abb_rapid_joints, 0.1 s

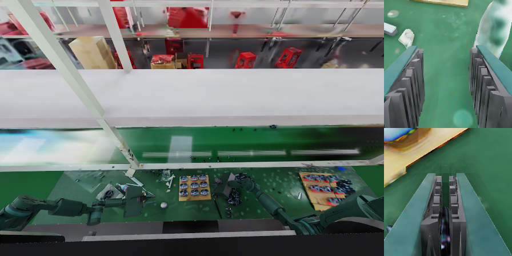R joints -96 92 94 -57 38 35 -76, 353 -175 25, 26 42 -87, 85 -53 0, 5. L joints 71 61 16 -50 -46 -38 4, 254 236 72, 17 -82 -55, -98 -21 1, 25. Torso joints 170. Base. Camera 60 0 1007, 64 -2 -76, -2 -100 1
T_ROB_R: MoveAbsJ [-96.4,92.3,94.4,-57.0,38.0,35.2,-76.2], vmax, fine, tool0;
T_ROB_R: g_MoveTo 5.2;
T_ROB_L: MoveAbsJ [70.5,60.9,16.0,-50.3,-46.3,-37.6,4.4], vmax, fine, tool0;
T_ROB_L: g_MoveTo 25.0;
Set_torso [169.8];
Set_base [0.0,0.0,0.0];

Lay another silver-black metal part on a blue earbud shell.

T_ROB_R: MoveAbsJ [-97.5,92.5,94.7,-61.3,35.6,37.7,-73.5], vmax, fine, tool0;
T_ROB_R: g_MoveTo 0.8;
T_ROB_L: g_MoveTo 24.8;
Set_base [-0.1,0.0,0.0];
